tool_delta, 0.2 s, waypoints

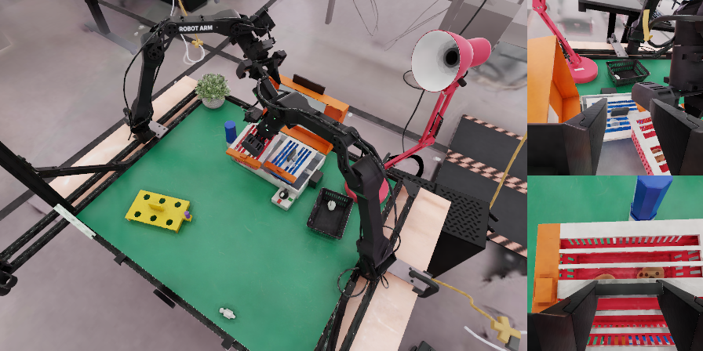R -24 756 644, -43 87 25, 51 0 86, 46. L 32 636 780, 53 38 -76, -76 -18 -62, 34. Camera 914, 0 83 55, 100 0 0

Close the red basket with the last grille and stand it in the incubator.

R506527503498500504454 L506474484506500495499
